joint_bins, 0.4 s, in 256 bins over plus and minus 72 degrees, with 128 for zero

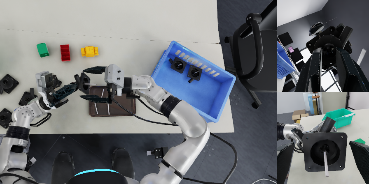R joints -97 -60 99 2 97 -16 39, 303 25 210, 10 98 -15, 99 -12 -10, 74. L joints -37 37 -20 23 -102 43 -57, 304 54 186, 31 -78 55, -45 39 81, 17. Camera 141 3 860, 20 -19 -96, -6 -98 18

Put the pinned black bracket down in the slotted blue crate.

128 128 128 128 128 128 128 230 128 128 128 128 128 128 128 0
